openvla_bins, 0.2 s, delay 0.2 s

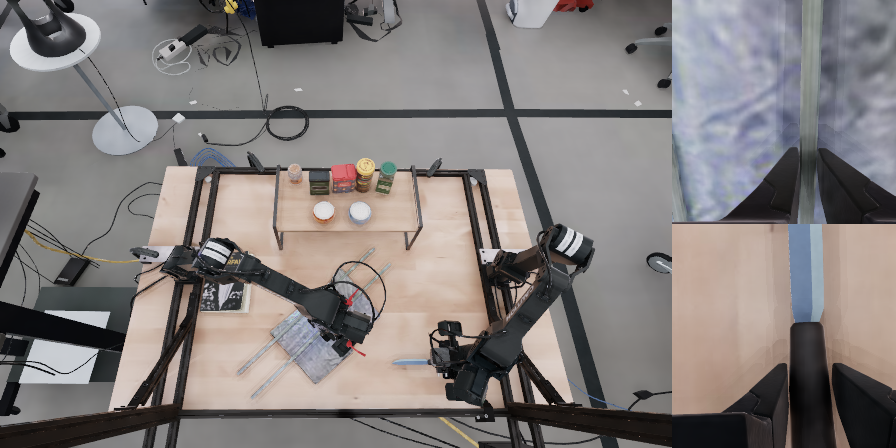R 276 370 930, -32 42 85, 1 -90 44, 19. L -32 286 959, -3 43 90, 69 66 -29, 8. Camera 1027, 3 -43 -90

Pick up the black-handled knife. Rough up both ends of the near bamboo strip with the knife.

120 113 123 120 131 143 0 127 131 120 128 128 128 0
